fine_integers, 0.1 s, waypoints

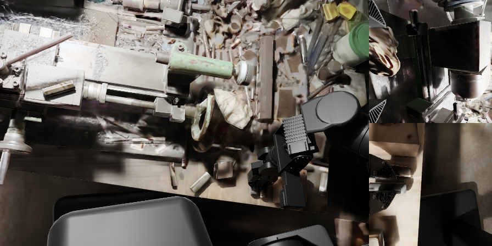R 150 -350 14, -35 -1 -94, 11 99 -6, 19. L 259 436 240, 74 -32 -59, -39 -92 1, 108. Camera 160 1 858, 18 -19 -97, -4 -98 18
14963,-34962,1351,-1719,-27782,491,1942,25912,43626,23958,25915,-5107,13150,10800

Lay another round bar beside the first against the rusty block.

14966,-35864,1250,-1896,-27766,480,0,25912,43626,23958,25915,-5107,13150,10800
